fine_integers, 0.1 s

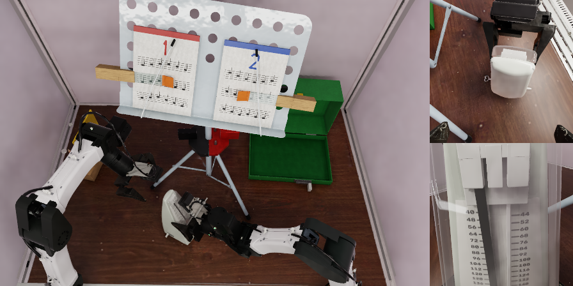R 234 86 111, 42 84 -34, 87 -47 -10, 75. L 290 179 206, -25 -63 -74, -94 33 4, 94. Camera -123 -12 1113, 53 0 -85, 1 -100 1
23411,8622,11121,-18770,-10302,-12338,7497,29004,17904,20607,14442,-19991,5135,9362

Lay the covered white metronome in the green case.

19701,1891,16980,-21422,-5697,-11041,3378,29379,18572,20639,14429,-20605,5225,9460
